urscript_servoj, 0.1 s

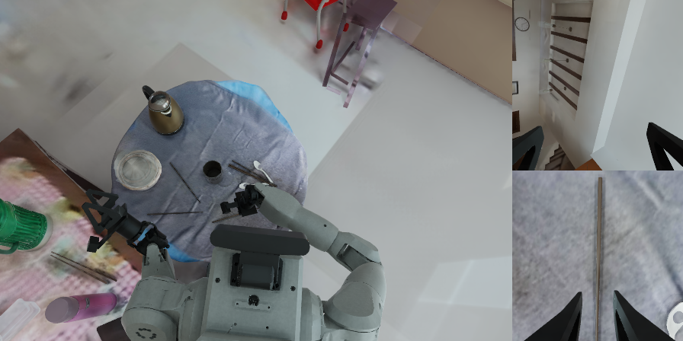R joints -27 -25 65 102 33 -37 77, 366 85 86, -13 29 -95, 92 40 0, 27. L joints -34 -2 22 -156 89 -38 9, 232 436 619, 37 66 66, -52 -44 73, 89. Camera 70 9 1403, 34 2 -94, 10 -100 2
servoj([-0.4670, -0.4416, 1.1334, 1.7801, 0.5830, -0.6503, 1.3362]) # right
rq_move(178) # right
servoj([-0.5958, -0.0358, 0.3871, -2.7193, 1.5586, -0.6615, 0.1515]) # left
rq_move(3) # left

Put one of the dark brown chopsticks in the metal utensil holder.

servoj([-0.4639, -0.4413, 1.1325, 1.7782, 0.5843, -0.6490, 1.3301]) # right
rq_move(176) # right
